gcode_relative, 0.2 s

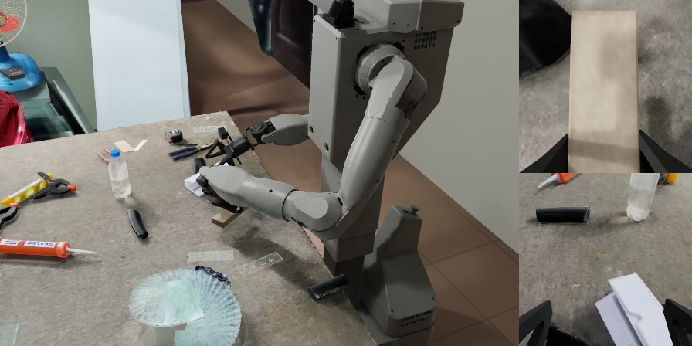R 437 -247 125, 91 1 -41, 1 -100 2, 89. L 426 -28 75, -44 -25 -86, -56 83 4, 50. Camera 874 1507 1312, -27 -78 -56, -94 33 0

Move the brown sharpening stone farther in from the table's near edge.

T1 G91 G1 X0.0 Y0.0 Z0.0 A0.0 B0.0 C0.0 S88.9
T2 G91 G1 X30.3 Y-2.8 Z0.7 A-0.1 B-0.2 C-0.1 S36.3
